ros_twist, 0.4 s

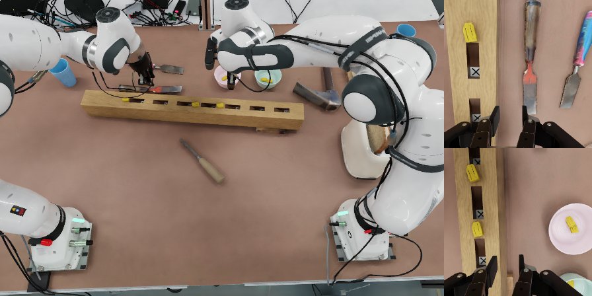R 506 -87 165, -1 1 -100, 99 -11 -1, 34. L 543 229 150, 13 -12 -98, 99 -5 14, 35. Camera -200 -24 1073, 43 -2 -90, -3 -100 1

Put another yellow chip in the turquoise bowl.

right_twist: {linear: {x: -0.057, y: 0.059, z: 0.003}, angular: {x: 0.00, y: -0.01, z: 0.01}}
right_gripper: {position: 0.039}
left_twist: {linear: {x: -0.050, y: 0.125, z: 0.002}, angular: {x: 0.15, y: 0.14, z: -0.07}}
left_gripper: {position: 0.035}
